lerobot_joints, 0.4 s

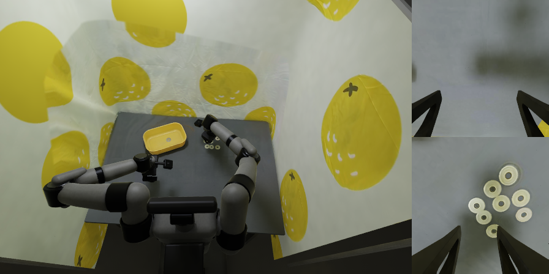R joints -53 17 -53 -70 12 69 -45, 538 -108 79, 7 10 -99, 78 -62 -1, 44. L joints -53 74 -73 -141 -6 59 -57, 308 192 128, 1 2 -100, -100 -3 -1, 89. Camera -167 -44 1167, 55 -4 -83, -3 -100 2
{"right_j1.pos": -53.4, "right_j2.pos": 17.1, "right_j3.pos": -52.7, "right_j4.pos": -69.8, "right_j5.pos": 11.9, "right_j6.pos": 69.2, "right_j7.pos": -45.1, "right_grip.pos": 48, "left_j1.pos": -53.2, "left_j2.pos": 74.1, "left_j3.pos": -73.4, "left_j4.pos": -141.1, "left_j5.pos": -6.3, "left_j6.pos": 58.8, "left_j7.pos": -56.9, "left_grip.pos": 99}

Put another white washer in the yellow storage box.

{"right_j1.pos": -50.8, "right_j2.pos": 21.0, "right_j3.pos": -55.1, "right_j4.pos": -66.0, "right_j5.pos": 8.2, "right_j6.pos": 61.2, "right_j7.pos": -47.1, "right_grip.pos": 49, "left_j1.pos": -53.2, "left_j2.pos": 74.1, "left_j3.pos": -73.4, "left_j4.pos": -141.1, "left_j5.pos": -6.3, "left_j6.pos": 58.8, "left_j7.pos": -56.9, "left_grip.pos": 99}
